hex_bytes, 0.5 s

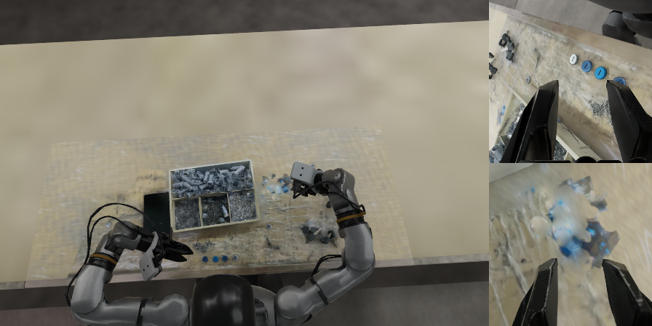R 145 882 265, -52 83 19, 30 -3 95, 30. L -164 847 57, 82 51 -26, -57 69 -44, 31. Camera 951, -1 94 35, 100 1 0

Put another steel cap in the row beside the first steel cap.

6B0A9886658181ABE99D98008008008008008009D7
